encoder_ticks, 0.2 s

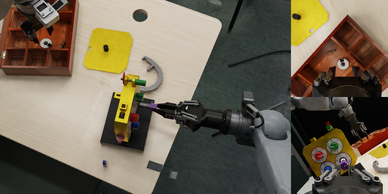R joints -20 79 -29 40 51 -3 -81, 450 149 81, -20 98 0, 85 17 -50, 19. L joints -37 -36 107 -59 -6 -19 52, 532 543 51, 4 12 -99, -92 39 1, 43. Camera 108 33 1015, 35 15 -92, 40 -92 0
1821,2952,1715,2501,2627,2009,1130,19,1626,1638,3265,1382,1974,1835,2640,43

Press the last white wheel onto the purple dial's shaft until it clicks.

1821,2952,1714,2503,2626,2009,1131,0,1626,1638,3265,1382,1974,1835,2640,44
